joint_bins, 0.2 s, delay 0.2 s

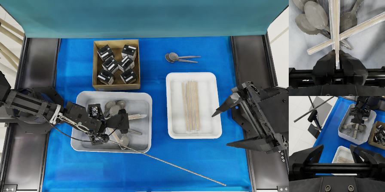R joints 20 -37 21 2 60 -2, -114 -186 373, -27 68 -69, 93 38 1, 70. L joints -18 6 36 7 62 -29, -59 210 53, 18 19 -96, -97 -11 -20, 7. Camera -157 6 832, 26 1 -96, 0 -100 -1

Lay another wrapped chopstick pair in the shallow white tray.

128 128 128 128 128 128 253 140 126 120 126 146 144 0
